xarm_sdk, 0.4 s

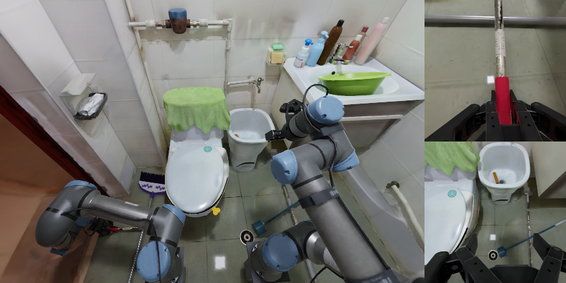R 370 -287 817, 48 1 -88, 1 -100 0, 88. L 297 692 20, -4 -61 -79, -100 5 1, 23. Camera -118 26 1369, 67 -4 -74, -6 -100 0
right.set_servo_cartesian([370.3, -287.4, 816.6, -179.8, -28.5, 0.5])
right.set_gripper_position(850)
left.set_servo_cartesian([296.8, 692.1, 19.9, 179.5, -37.5, -92.7])
left.set_gripper_position(221)

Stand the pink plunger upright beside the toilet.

left.set_servo_cartesian([296.8, 694.8, 26.7, 179.6, -37.0, -92.7])
left.set_gripper_position(3)
